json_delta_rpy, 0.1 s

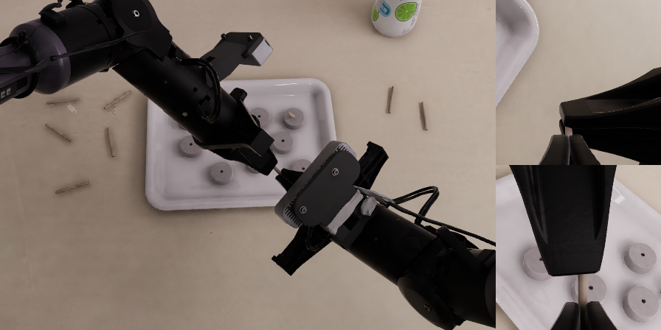R 263 -53 107, 62 57 -54, 76 -61 22, 2. L 278 -22 127, -23 -66 -71, -57 -50 65, 3. Camera 6 -1 696, 42 -1 -91, 4 -100 3

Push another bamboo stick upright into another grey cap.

{"right": {"grip": 0.17}, "left": {"position": {"x": 0.0, "y": 0.0, "z": -0.5}, "grip": 0.00}}
